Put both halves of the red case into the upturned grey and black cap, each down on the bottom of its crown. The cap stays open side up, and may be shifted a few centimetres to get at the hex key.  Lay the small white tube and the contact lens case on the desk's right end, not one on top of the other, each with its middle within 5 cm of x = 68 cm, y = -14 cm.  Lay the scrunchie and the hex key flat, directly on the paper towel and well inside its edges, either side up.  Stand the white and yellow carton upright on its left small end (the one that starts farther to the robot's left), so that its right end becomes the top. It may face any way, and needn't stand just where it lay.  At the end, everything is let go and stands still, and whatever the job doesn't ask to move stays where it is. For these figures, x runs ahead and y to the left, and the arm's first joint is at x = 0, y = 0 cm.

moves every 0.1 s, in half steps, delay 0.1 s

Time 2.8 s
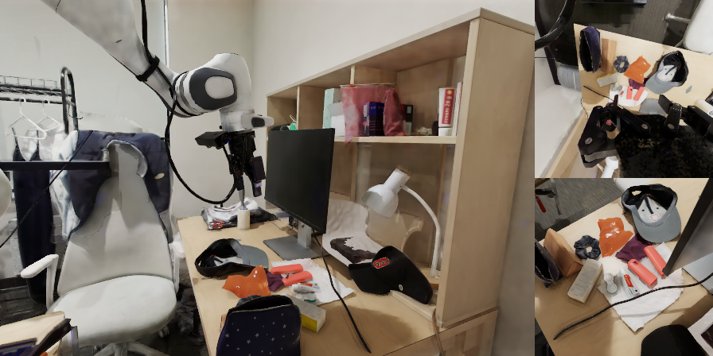C508 R489542426514598510444500583088e398444338

R510524516500504500500
R517548533500506500500
R522564546502508502500
R524576562508508507491
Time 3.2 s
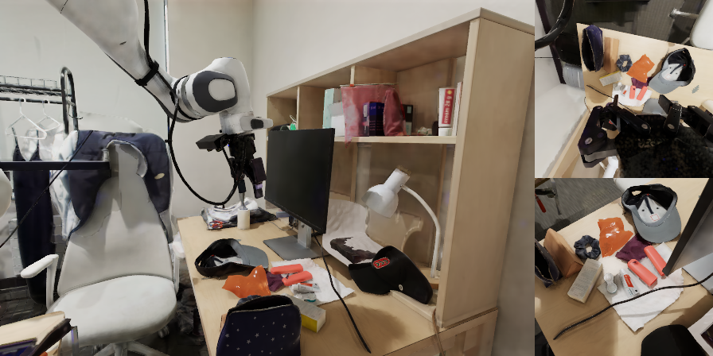C508 R491544426519598506446505584088e403445337

R525584568510508510491
R526590572508510510493
R519576559506508509500
R519576559504508507500
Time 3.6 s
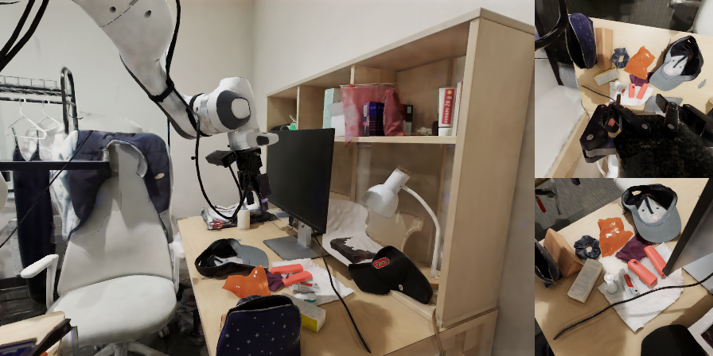C508 R495556435518598508450502587079e423451334

R521576559501508504500
R526580562500510502500
R519570551498508502500
R520574553498508502491
